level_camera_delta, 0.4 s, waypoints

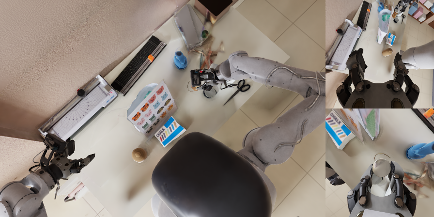R 161 1124 356, -59 81 -5, -10 -1 99, 43. L -280 895 38, 52 61 60, 85 -29 -44, 79. Camera 1236, 0 98 21, 100 0 0

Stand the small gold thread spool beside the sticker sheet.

R480535475499489500472 L501500500499501500501
